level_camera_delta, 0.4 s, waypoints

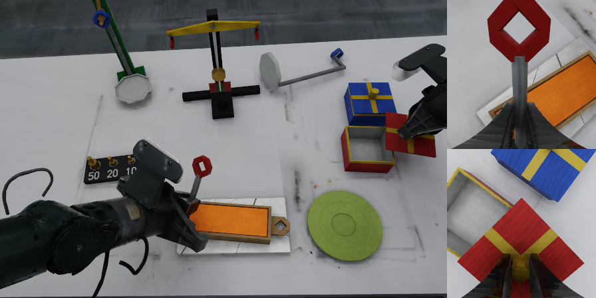R 306 478 323, -9 98 18, 86 -2 51, 13. L -87 471 191, 44 78 45, 78 -9 -62, 10. Camera 569, -6 85 52, 100 7 0

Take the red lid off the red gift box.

R556523502497518500487 L469504505482494512490
